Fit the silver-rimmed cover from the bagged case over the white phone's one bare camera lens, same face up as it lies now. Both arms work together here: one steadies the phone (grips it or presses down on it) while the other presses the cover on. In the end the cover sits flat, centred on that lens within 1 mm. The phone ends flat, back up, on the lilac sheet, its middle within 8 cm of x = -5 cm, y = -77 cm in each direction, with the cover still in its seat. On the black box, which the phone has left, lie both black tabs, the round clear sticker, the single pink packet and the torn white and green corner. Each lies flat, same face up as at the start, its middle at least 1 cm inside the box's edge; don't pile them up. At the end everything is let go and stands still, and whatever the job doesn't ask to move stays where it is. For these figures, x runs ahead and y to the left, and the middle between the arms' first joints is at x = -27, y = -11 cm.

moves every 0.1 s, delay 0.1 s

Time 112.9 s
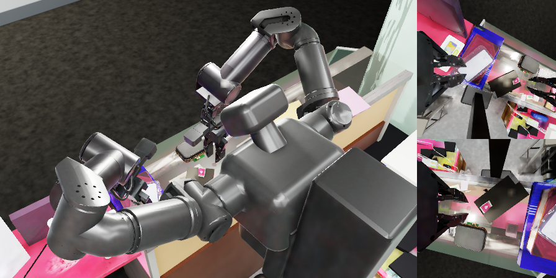C548 R503779473499600499427500569031e557664501 L448762411512597520586500449021e440652331

hold
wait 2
R500511501e497511504
R500532501e492531510
R502540498e491538511
R504525495e495524507
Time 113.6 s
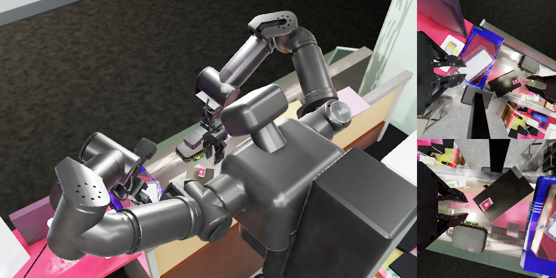C548 R503788474499600500428499569031e556669502 L448762411512597520586500449021e440652331

R502508496
R500502498
R501502499
R501502499
R501502499
R501502499
R501502498
R501502499
R501502499
R501502499
R501502499
R501502498
R501502498
R501501499
R501500499
R501500499499500500479
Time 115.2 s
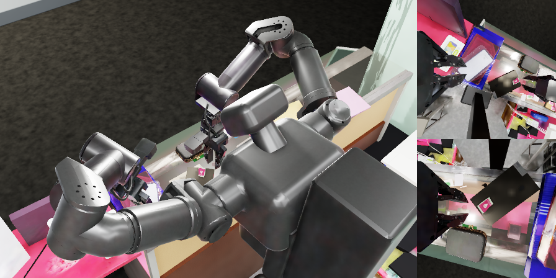C548 R503789474499600500428500569032e555673503 L448762411512597520586500449021e440652331

R501500499499500500479
R500500500500500500483
R500500500501500500493
R500500501501500500494
R500500500500500500494
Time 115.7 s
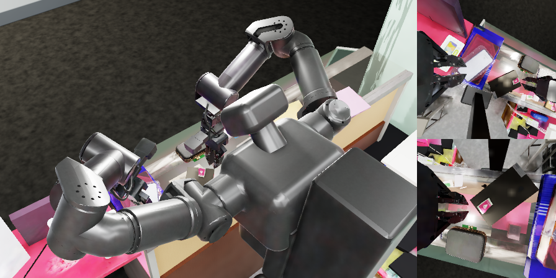C548 R503789473500600499428500569018e556673503 L448762411512597520586500449021e440652331

R500494500500500500504
R500488500
R500484501
R500483501
R500483501
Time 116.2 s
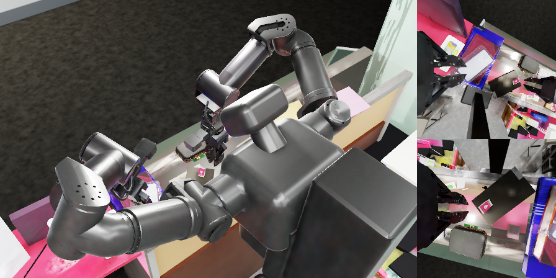C548 R503784473500600499428500569018e557670503 L448762411512597520586500449021e440652331

R499483501
R499483501
R499486500
R499492500
R500497500
